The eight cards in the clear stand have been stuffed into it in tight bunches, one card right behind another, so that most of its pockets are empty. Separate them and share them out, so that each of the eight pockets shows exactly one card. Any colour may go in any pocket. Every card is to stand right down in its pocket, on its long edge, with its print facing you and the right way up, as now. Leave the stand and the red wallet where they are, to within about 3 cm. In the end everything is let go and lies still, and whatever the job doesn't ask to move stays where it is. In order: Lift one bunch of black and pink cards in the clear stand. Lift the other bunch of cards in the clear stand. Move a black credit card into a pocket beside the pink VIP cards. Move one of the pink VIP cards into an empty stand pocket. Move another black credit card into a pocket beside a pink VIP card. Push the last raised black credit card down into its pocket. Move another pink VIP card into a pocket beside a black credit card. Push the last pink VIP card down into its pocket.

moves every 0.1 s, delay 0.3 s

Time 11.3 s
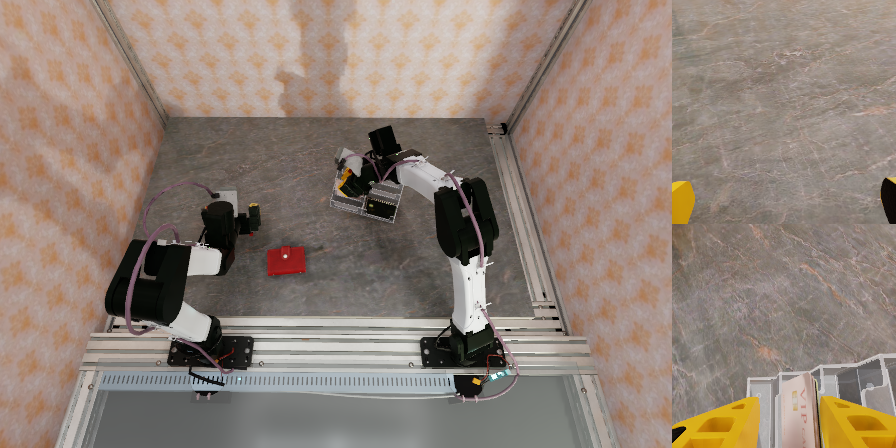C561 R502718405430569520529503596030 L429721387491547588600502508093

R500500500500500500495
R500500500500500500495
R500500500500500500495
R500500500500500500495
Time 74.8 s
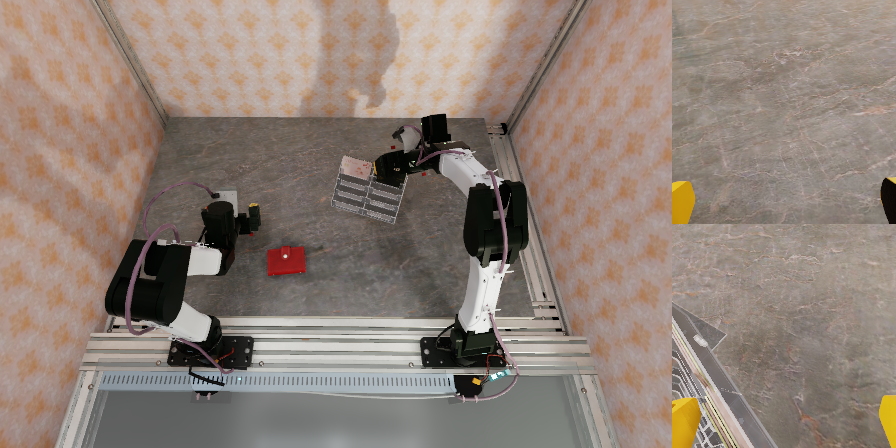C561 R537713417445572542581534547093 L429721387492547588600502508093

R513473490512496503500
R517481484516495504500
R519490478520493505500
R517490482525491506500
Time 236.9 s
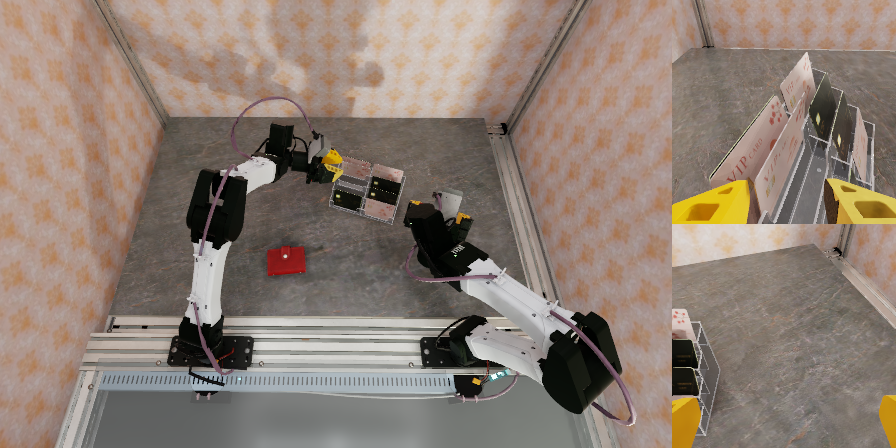C561 R564695369529545585595499468093 L505707411597523504505497400045

hold
L496497499
L491495499
L486487499500499500500
L482479497500498500500
L482468495499492500540
L481458493500486500540
L488456494501479500527
L496458500504475499507
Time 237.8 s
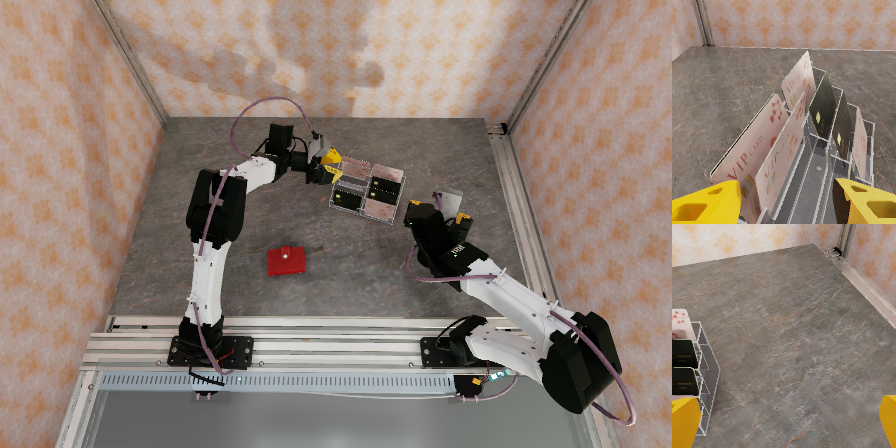C561 R564695369529545585595499468093 L503707411597524505506495400065

L501468506505472499500
L507478506504471500500
L507481507503470500500
L504477508504469500500
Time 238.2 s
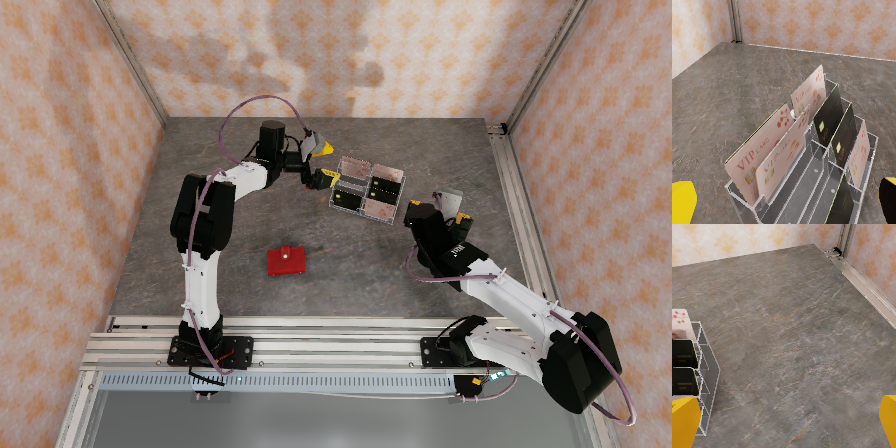C561 R564695369529545585595499468093 L501700409593526524526494404091

L501473510506468499500
L499471510506467499500
L498472510506466499500
L497473509506466499500
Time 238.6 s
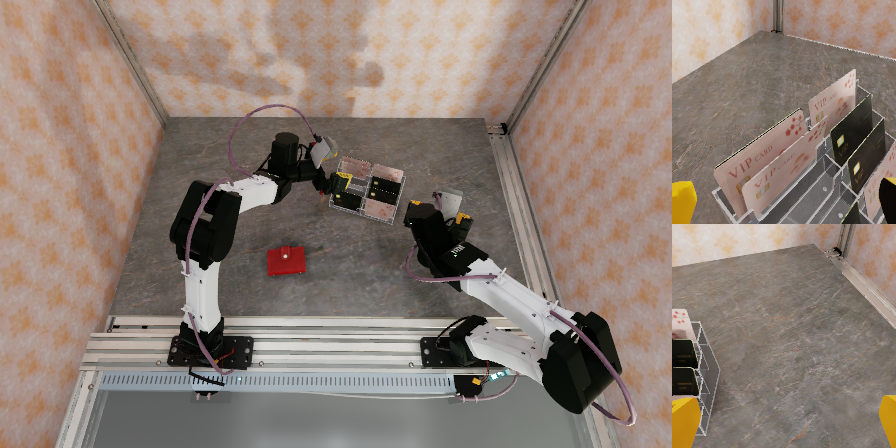C561 R564695369529545585595499468093 L507702409584531545549493413091

L495474509506466499500
L493474509506466498500
L492474509506466498500
L492475510506466498500
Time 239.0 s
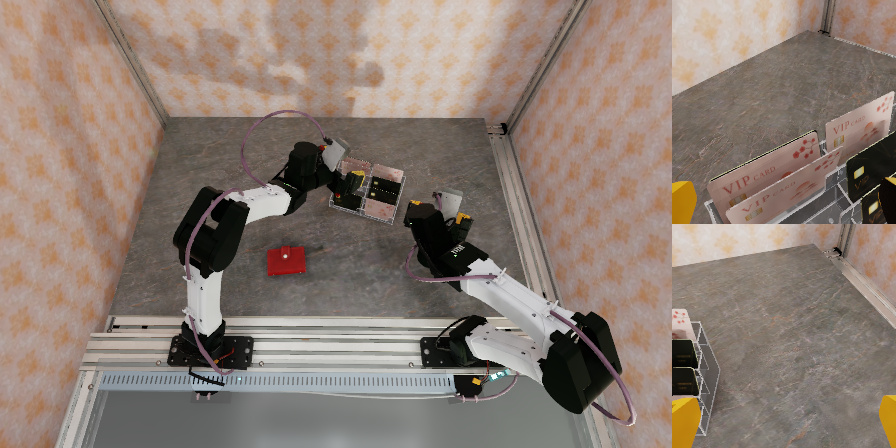C561 R564695369529545585595499468093 L511701410570533563568496427091

L493480511506470498500
L493488511505476498500
L491504510502480500500
L490511509501484501500
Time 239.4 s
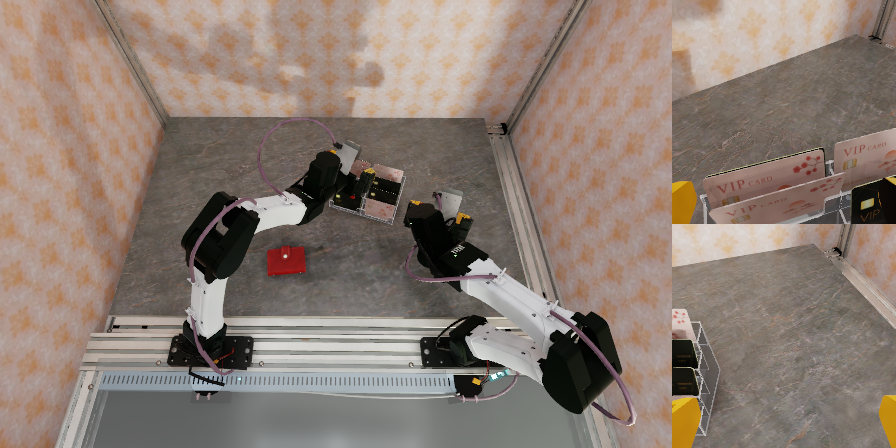C561 R564695369529545585595499468093 L514699410550532580585499447091

L492508507501488500500
L494501506502491499500
L496498505503493498500
L497498505503495498500
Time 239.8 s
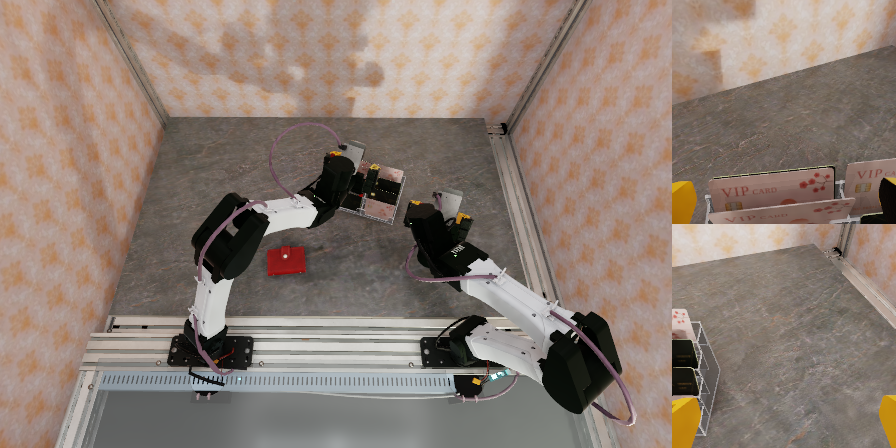C561 R564695369529545585595499468093 L515701411537531587592501461091

L497500504503495498500
L497496504504496498500
L497493504504496498500
L497491504504497498500
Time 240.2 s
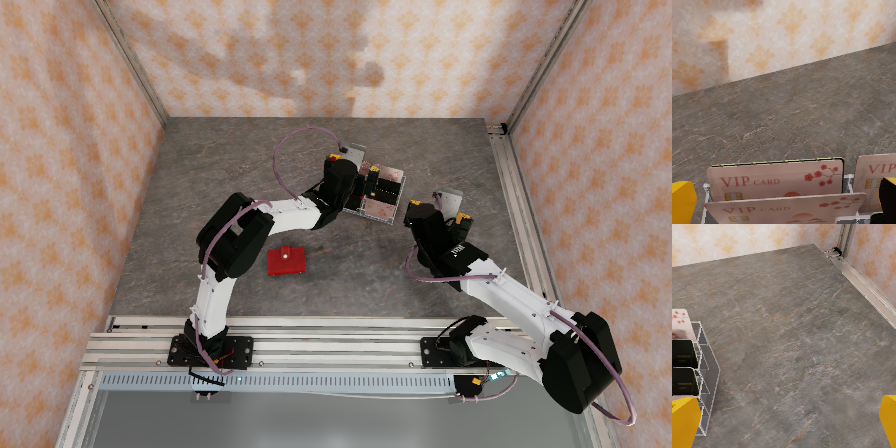C561 R564695369529545585595499468093 L515704412533532589593501464091

L497491503504497498500
L497491503504497498500
L497492503503497498500
L497493503503497499500
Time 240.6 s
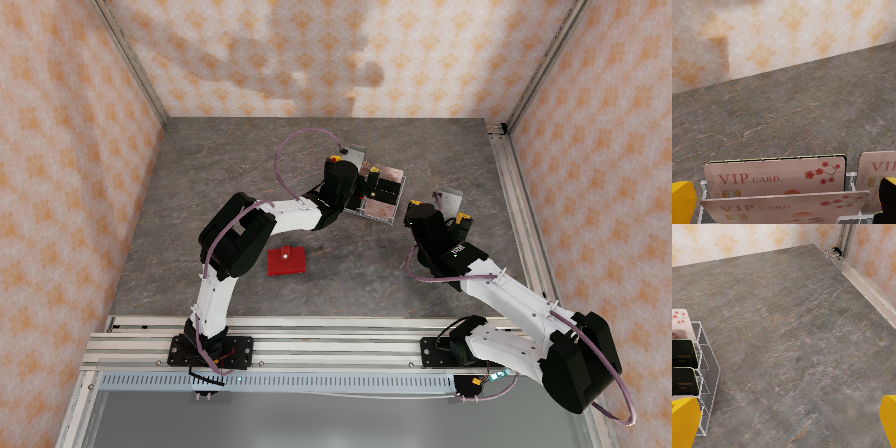C561 R564695369529545585595499468093 L515705412533532589594501465091

L498496502
L499497501
hold
hold
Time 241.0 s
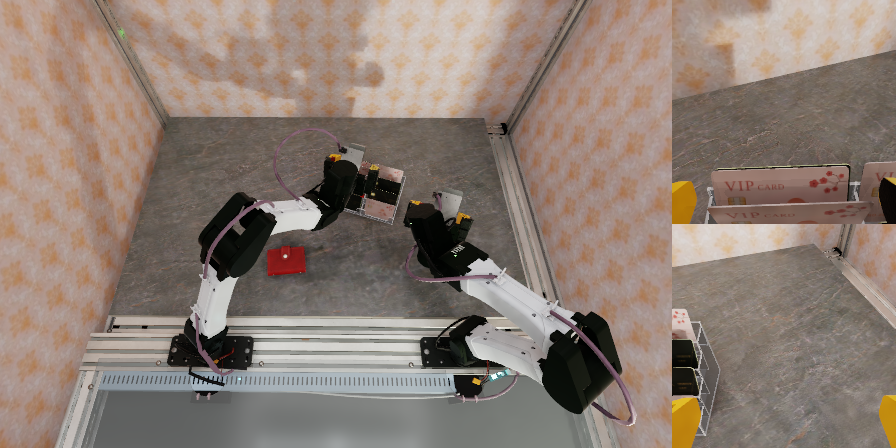C561 R564695369529545585595499468093 L514703413531529591595501468091

hold
hold
L501503500
L502505501
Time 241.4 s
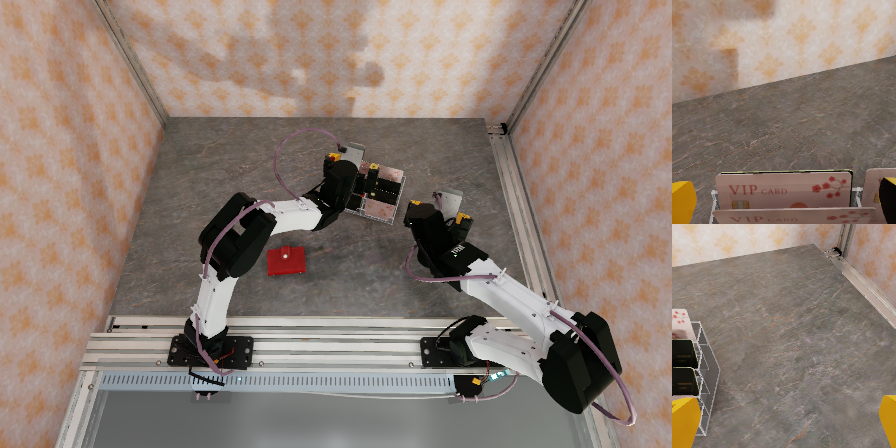C561 R564695369529545585595499468093 L514702413530528591595501468091

L502508501
L502509501
L502505501
L501505500
L500505500
L500505500
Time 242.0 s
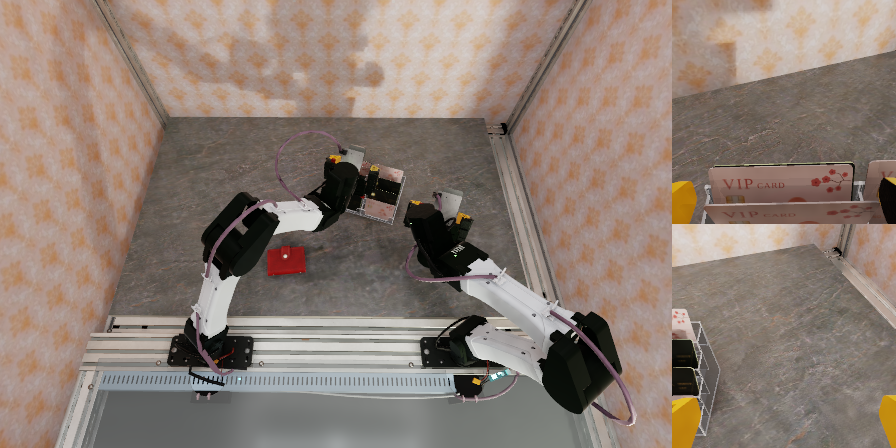C561 R564695369529545585595499468093 L514705413530529591595501468091

L500506500
L499505499
L499505499
L499504499
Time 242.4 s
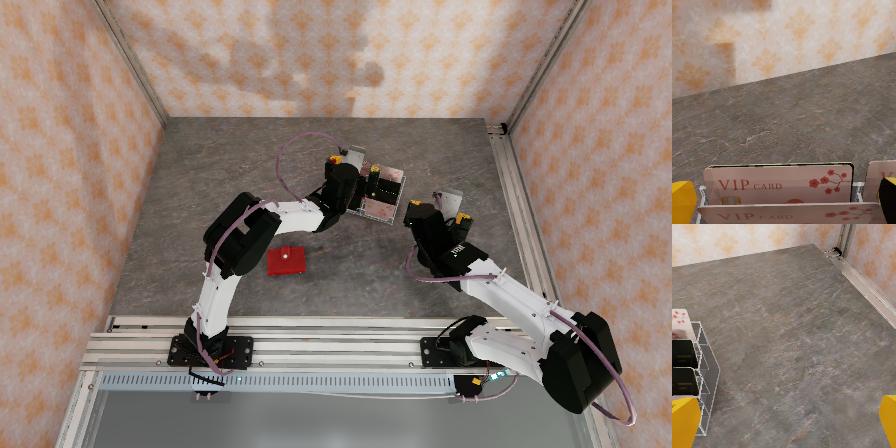C561 R564695369529545585595499468093 L515705413531528591595500468091

L499504499
L499504499
L499504499
L499504499
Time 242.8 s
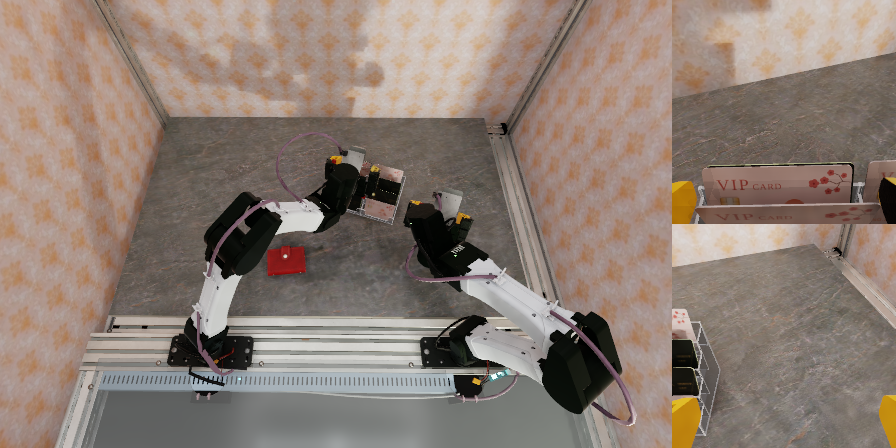C561 R564695369529545585595499468093 L515706414531528591595500468091

L499504499
L499504499
L499504499
L499503499
L499503499
L499502499
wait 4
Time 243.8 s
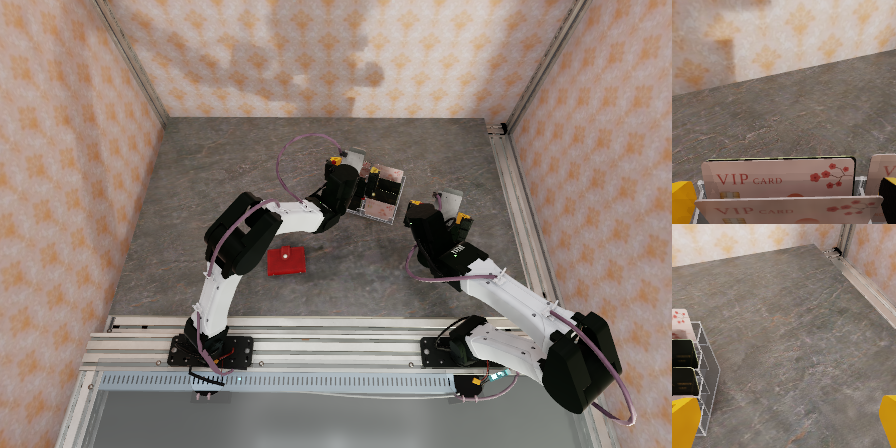C561 R564695369529545585595499468093 L515707413530529591595501468091

L500499500500500500495
L500499500500500500495
L500499500500500500495
L500499500500501500495
L500499500500500500495
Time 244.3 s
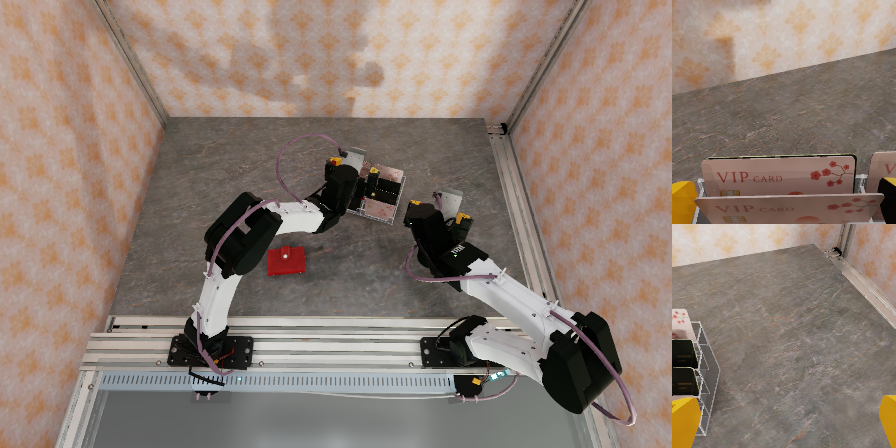C561 R564695369529545585595499468093 L515707413530529591595501468089

L500499500500500500495
L500499500500500500495
L500499500500500500495
L500499500500501500508
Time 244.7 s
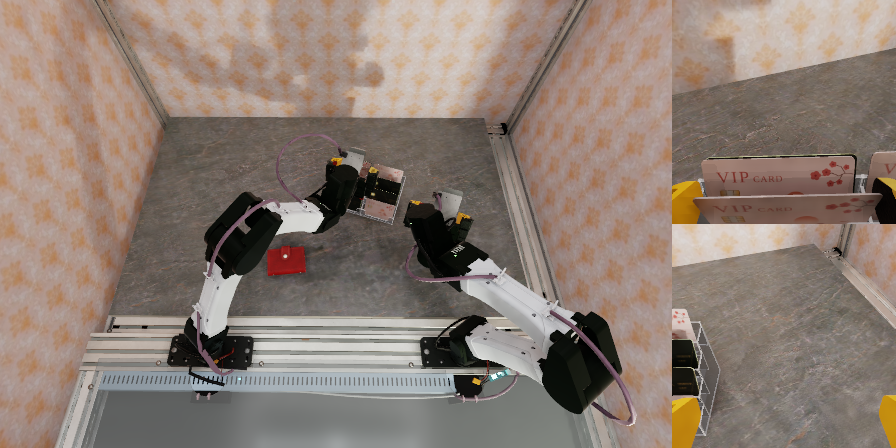C561 R564695369529545585595499468093 L515707413530529591595501468084

hold
hold
hold
L500491501
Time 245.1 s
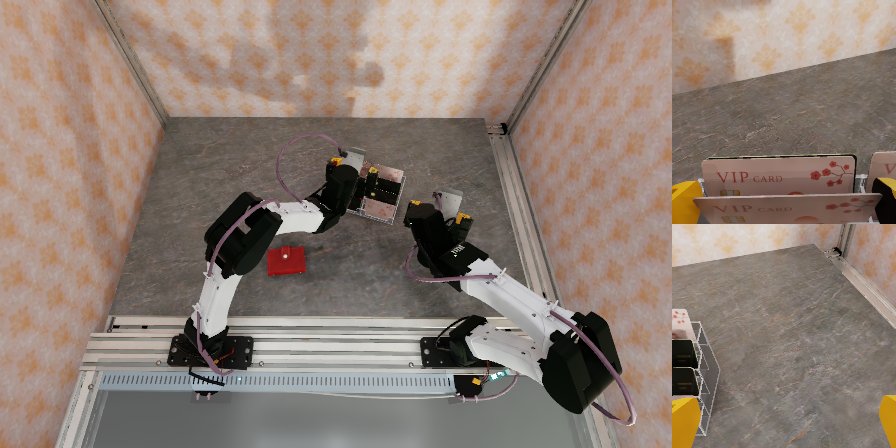C561 R564695369529545585595499468093 L515707413530529591595501468084

L500483502
L500474503
L500465503
L500455503
L500446502
L501441502502501497500
L500441502503501497500
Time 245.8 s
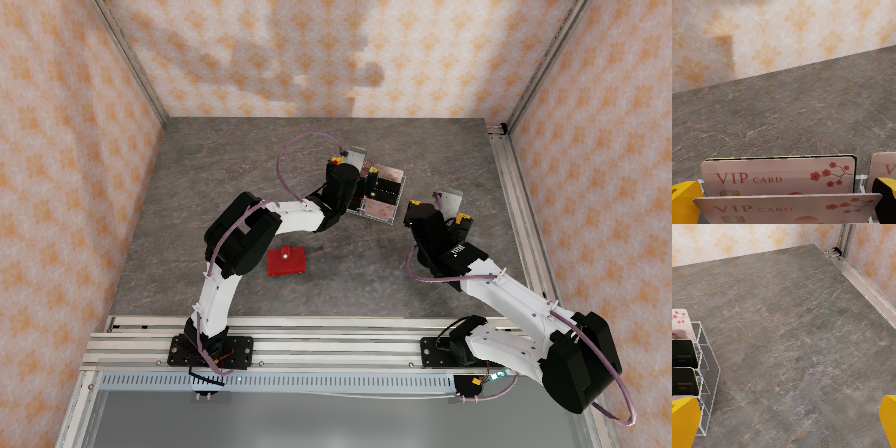C561 R564695369529545585595499468093 L515707413530531590595502468084

L499450499502501498500
L498458497
L496468492496501500500
L495474488492501501500
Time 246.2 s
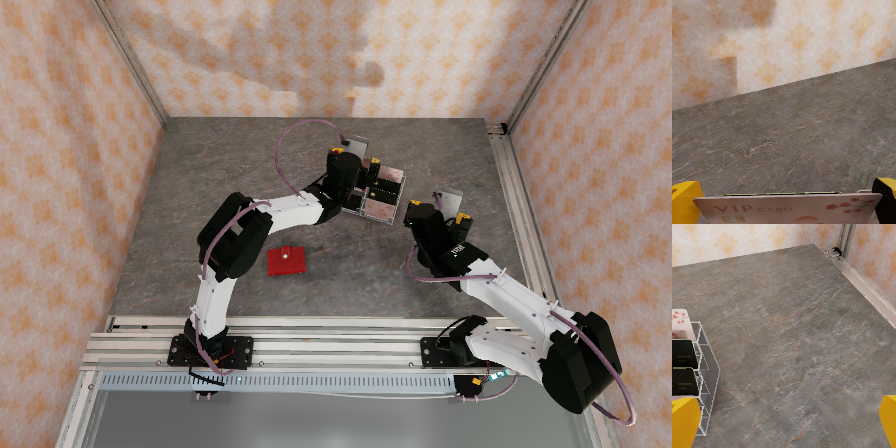C561 R564695369529545585595499468093 L515696414530530591595501468084

L493486483489501502500
L491497480486500501500
L493509482488500500500
L495515484491500499500
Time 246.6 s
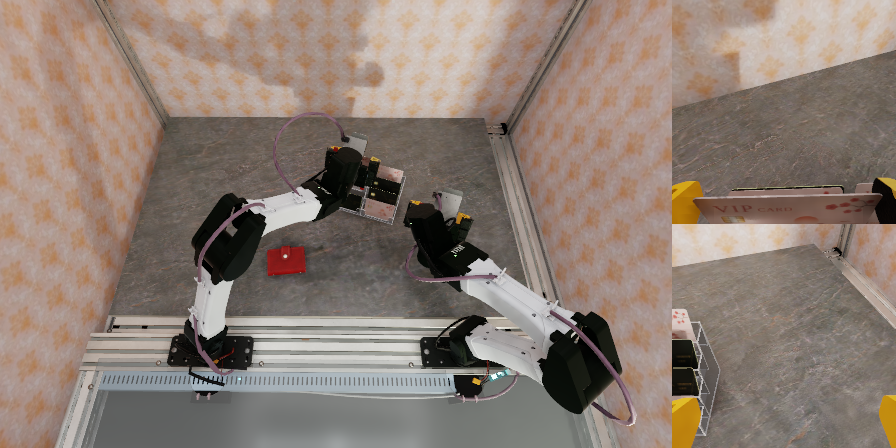C561 R564695369529545585595499468093 L513695412528538588595504468084

L497516485494501498500
L499512487495501498500
L502504491498501496500
L504499495500501495500
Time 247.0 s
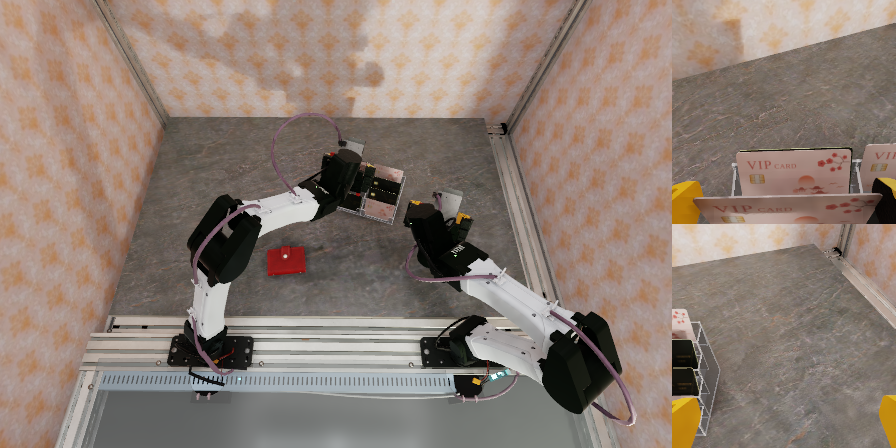C561 R564695369529545585595499468093 L511701409526546585595504469084

L505500496501501495500
L506498498501501495500
L506498498501501495500
L506501498501501495500
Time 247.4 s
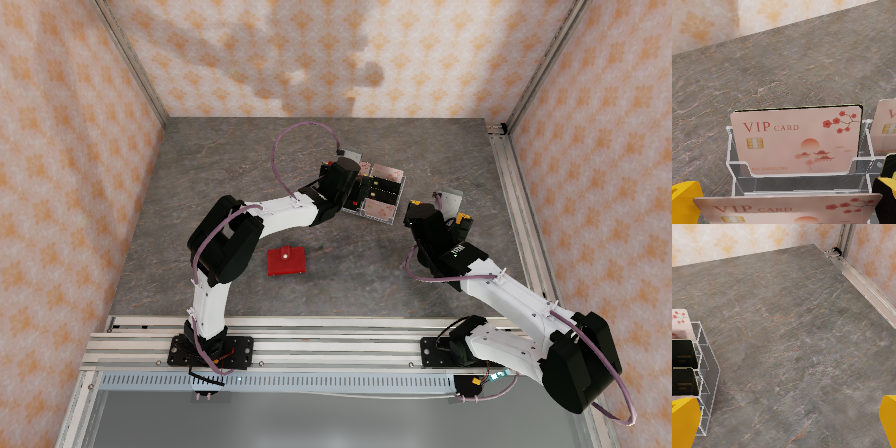C561 R564695369529545585595499468093 L509707406525550583595505469084

L506505498500501496500
L506505498500501496500
L507502499500501496500
L506503498499501496500
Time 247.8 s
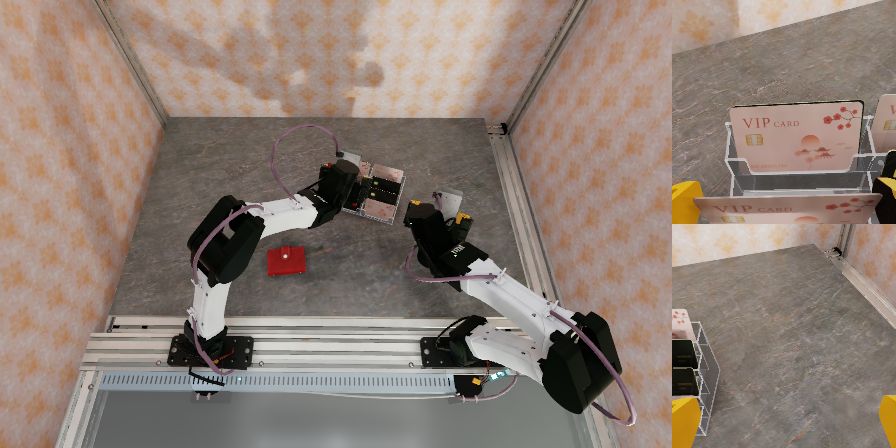C561 R564695369529545585595499468093 L509708406525549584595504469084

L506503498499501497500
L506504498499501497500
L506504498499501497500
L505504498
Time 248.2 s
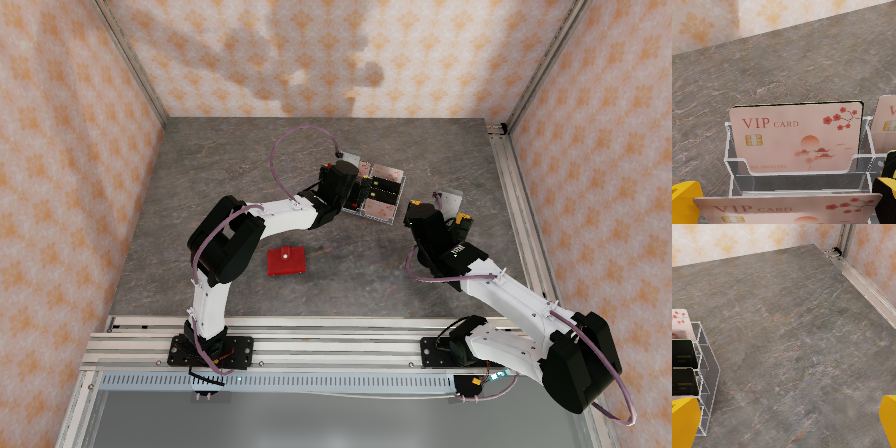C561 R564695369529545585595499468093 L509708406526548584595503469084

L503504499
L501502500
hold
hold
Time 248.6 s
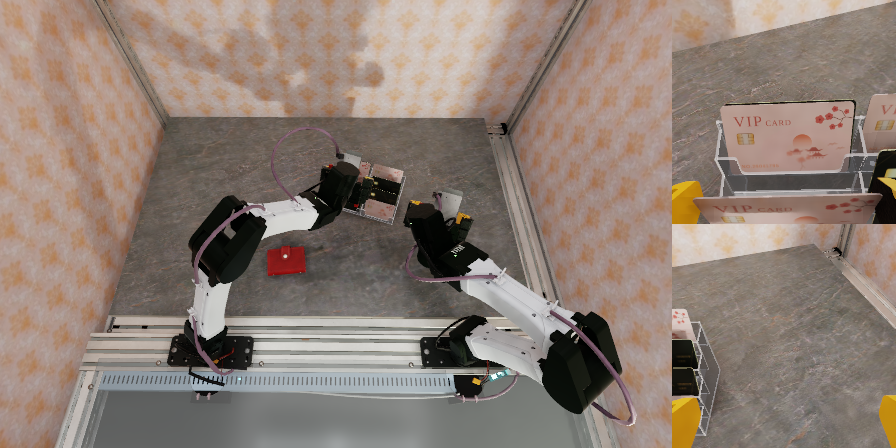C561 R564695369529545585595499468093 L511709406528547584595501468084

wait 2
L499503501
L500506501
L499509501
L499507500
L499506500
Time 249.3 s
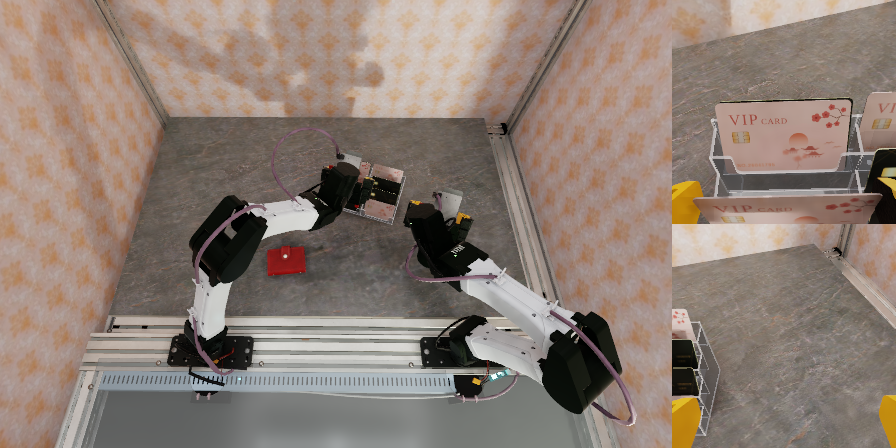C561 R564695369529545585595499468093 L511709406528547583595500468084

L499505500
L500507500
L499509500
L500506500
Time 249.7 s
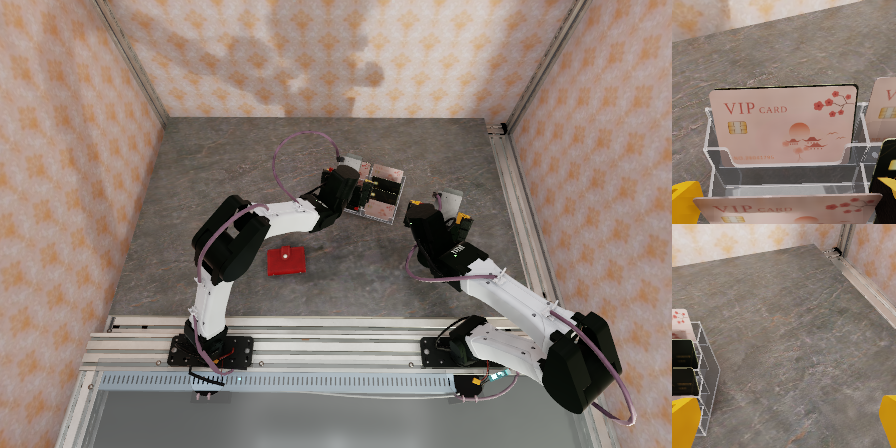C561 R564695369529545585595499468093 L511712405528548583595500468084

L500505500
L500505500
L500507500
L499508499
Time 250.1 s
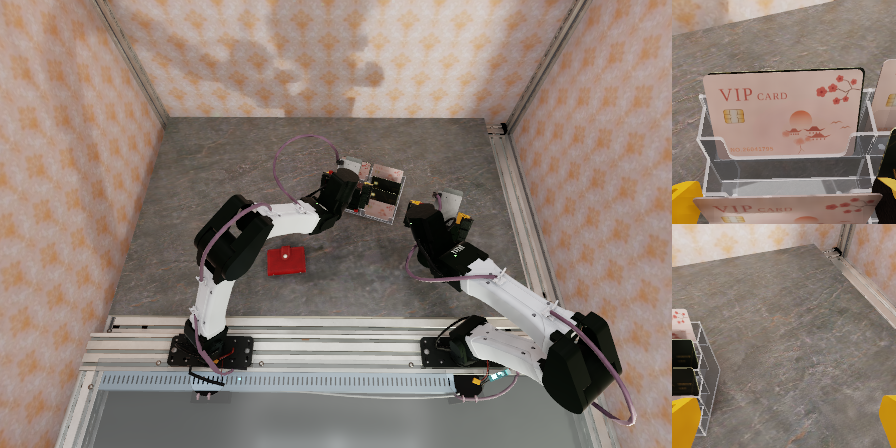C561 R564695369529545585595499468093 L511714405528548583595501468084

L500508499
L500507499
L500504500
L500502500
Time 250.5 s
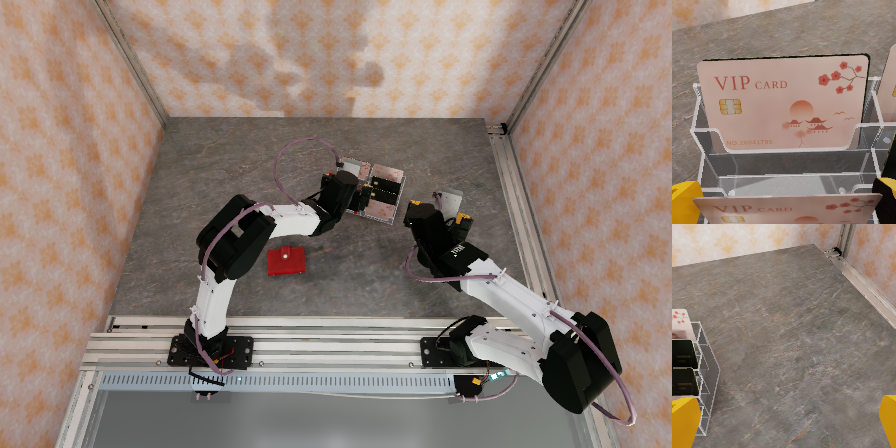C561 R564695369529545585595499468093 L510717405528548583595500468084

hold
hold
hold
hold
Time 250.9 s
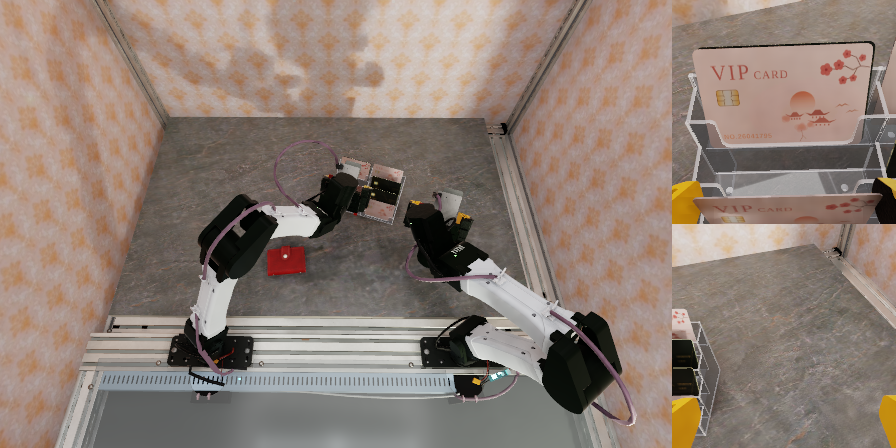C561 R564695369529545585595499468093 L510718405528548583595500468084

L500501499500500501514
L500501499500500501508
L500500500500500501506
hold
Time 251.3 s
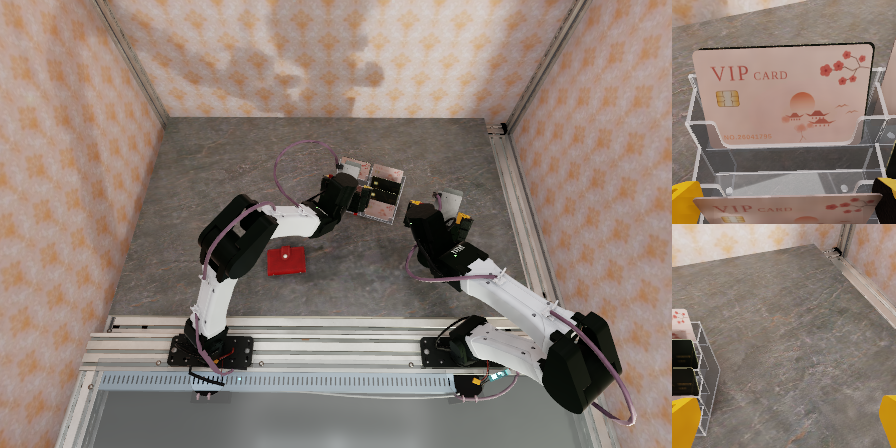C561 R564695369529545585595499468093 L511718405528548583595500468086

hold
hold
hold
hold
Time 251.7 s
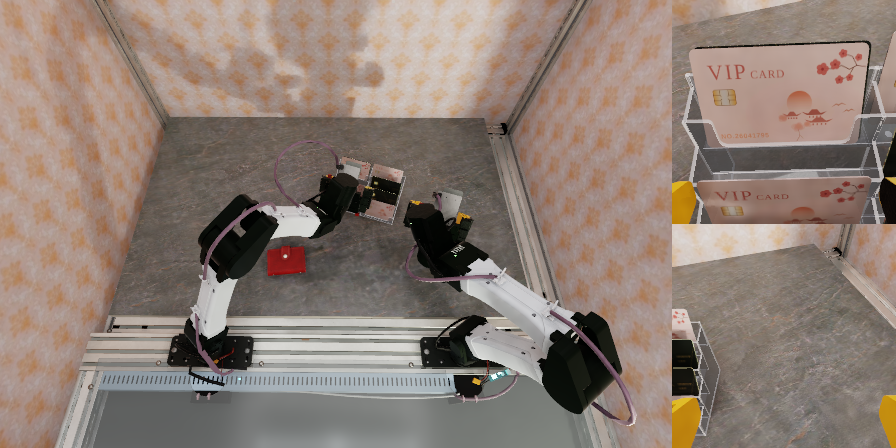C561 R564695369529545585595499468093 L511718405528548583595500468092

L497486496
L496473491
L493466489501504500500
L491457488502508498500
L489457492504515496500
L490464495505522496500
L487473500506526496500
L489473501507528495500
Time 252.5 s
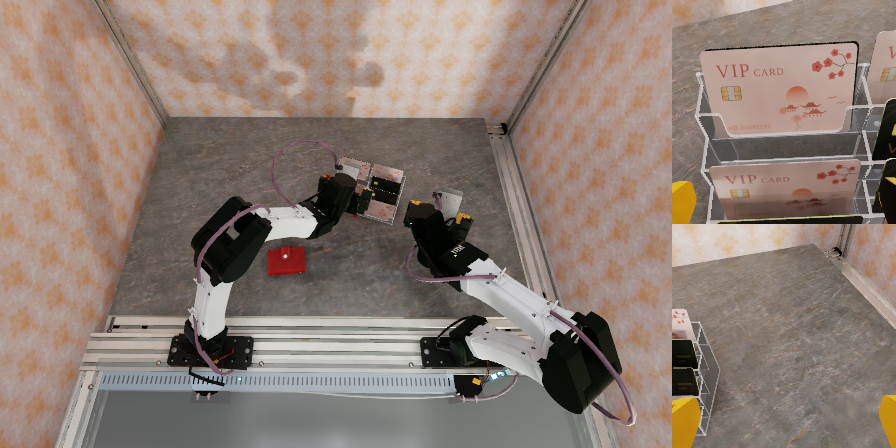C561 R564695369529545585595499468093 L510713401533548581593500463092

L495467499509531493500
L500459497511533492500
L501457496512533491500
L501458495513534491500
